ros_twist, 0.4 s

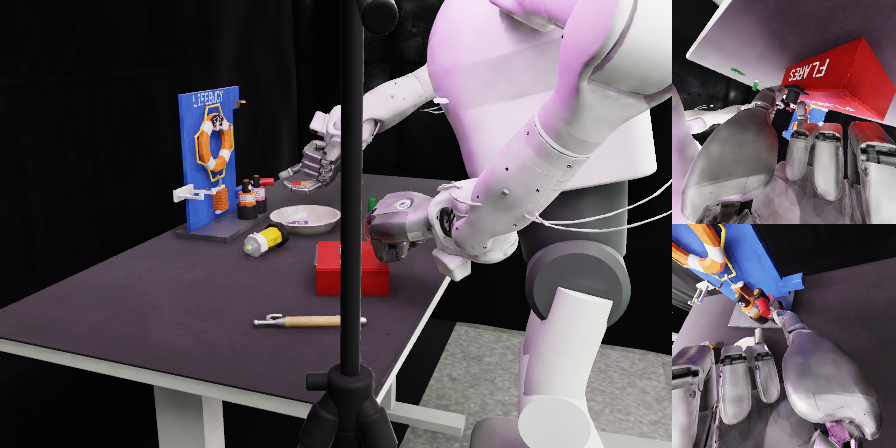R 522 -102 86, 85 50 -18, 53 -81 23, 29, tips -51 -76 195, -47 -113 195, -28 -78 95, -8 -81 90, 11 -88 80. L 201 221 61, 34 -57 -75, 93 32 18, 28, tips -49 81 190, -48 118 191, -28 84 91, -7 86 85, 10 93 75. Camera -27 1183 391, 30 -91 -28, -95 -31 0

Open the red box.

right_twist: {linear: {x: 0.000, y: 0.000, z: 0.000}, angular: {x: 0.00, y: 0.00, z: 0.00}}
right_gripper: {position: 0.031}
right_thumb: {thumb_x: 0.000, thumb_y: 0.000, thumb_z: 0.000}
right_index: {index_x: 0.000, index_y: 0.000, index_z: 0.000}
right_middle: {middle_x: 0.000, middle_y: 0.000, middle_z: 0.000}
right_ring: {ring_x: 0.000, ring_y: 0.000, ring_z: 0.000}
right_little: {little_x: 0.000, little_y: 0.000, little_z: 0.000}
left_twist: {linear: {x: 0.001, y: 0.000, z: 0.000}, angular: {x: -0.01, y: 0.00, z: 0.00}}
left_gripper: {position: 0.013}
left_thumb: {thumb_x: 0.006, thumb_y: 0.011, thumb_z: -0.005}
left_index: {index_x: 0.005, index_y: -0.014, index_z: -0.004}
left_middle: {middle_x: 0.000, middle_y: 0.000, middle_z: 0.000}
left_ring: {ring_x: 0.000, ring_y: 0.000, ring_z: 0.000}
left_little: {little_x: 0.000, little_y: 0.000, little_z: 0.000}
